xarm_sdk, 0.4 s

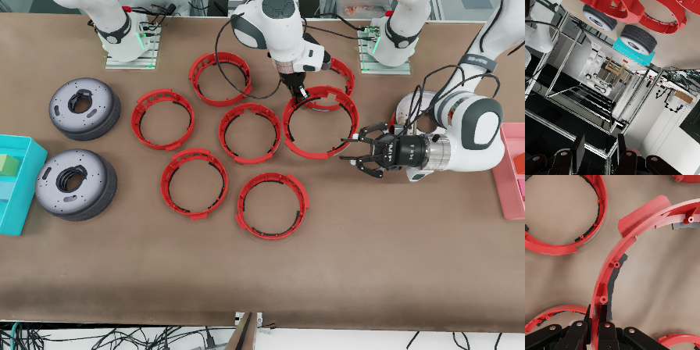R 332 131 204, 2 22 -98, 85 51 13, 9. L 575 222 367, -2 -100 0, 87 -2 -50, 38. Camera 881 24 1056, -33 0 -95, -1 100 0
right.set_servo_cartesian([332.4, 130.8, 204.1, 172.3, -10.1, 122.6])
right.set_gripper_position(87)
left.set_servo_cartesian([574.7, 222.5, 366.8, -89.8, 60.0, 179.0])
left.set_gripper_position(371)

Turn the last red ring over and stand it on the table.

right.set_servo_cartesian([338.6, 162.2, 121.5, 177.2, -0.1, 130.1])
right.set_gripper_position(0)
left.set_servo_cartesian([576.7, 221.2, 366.0, -88.9, 60.0, 179.7])
left.set_gripper_position(368)
